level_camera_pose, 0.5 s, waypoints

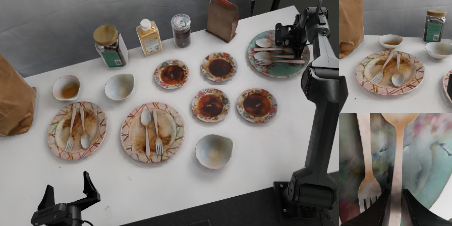R 379 817 659, 8 94 33, 12 -34 93, 12. L -363 660 121, -29 19 94, 95 -4 31, 100. Camera 838, -11 90 43, 99 12 0
R595704415508594533512466593012 L409665280471519594595496531100

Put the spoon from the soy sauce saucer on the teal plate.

R594703416507593535511464593000
